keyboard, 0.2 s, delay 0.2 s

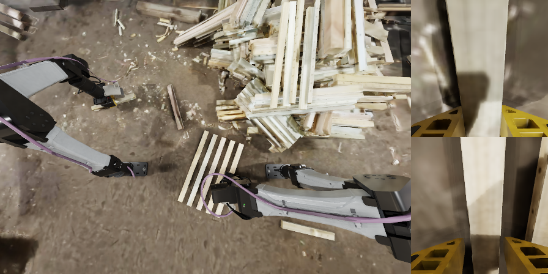R 119 587 -115, 1 100 0, -93 1 36, 33. L -511 592 293, 0 100 -1, 33 -1 -94, 25. Camera 606, -1 99 16, 100 1 0

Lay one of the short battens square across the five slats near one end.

R> d4 r25 w6 L> d5 r23 s5 x14
